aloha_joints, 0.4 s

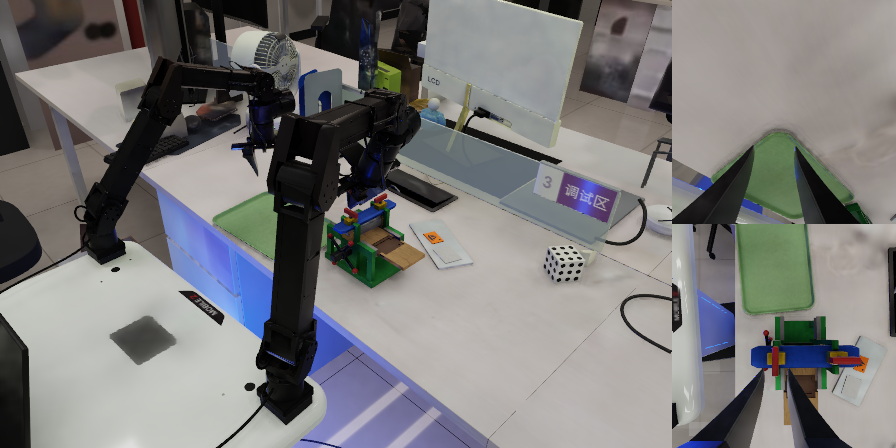R joints 12 99 93 -73 -23 -70, 334 -161 185, 4 42 -91, 100 -9 0, 23. L joints -6 130 115 -74 0 -55, 442 252 62, -1 -1 -100, 75 -66 0, 40. Camera -377 -765 754, 61 57 -55, 68 -73 0
[-0.112, 2.264, 2.006, -1.285, 0.002, -0.956, 0.46, 0.210, 1.730, 1.631, -1.281, -0.401, -1.225, 0.26]

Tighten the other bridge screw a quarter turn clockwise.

[-0.112, 2.264, 2.006, -1.285, 0.002, -0.956, 0.47, 0.238, 1.723, 1.549, -1.191, -0.395, -1.175, 0.27]
